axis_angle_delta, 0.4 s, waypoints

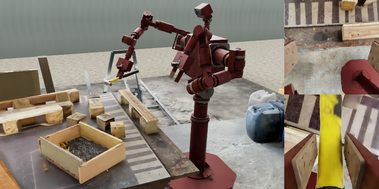R 559 -276 178, 47 17 -87, 35 -94 0, 26. L 405 408 355, 46 0 -89, -2 -100 -1, 74. Base. Camera 1036 1854 830, -28 -90 -34, -96 30 0

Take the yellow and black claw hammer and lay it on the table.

right position: 3.5 5.0 1.1; rotation: -0.38 -0.18 0.91 16.7; gripper: 0.1
left position: 0.0 0.0 0.0
base: 0.0 0.0 0.0
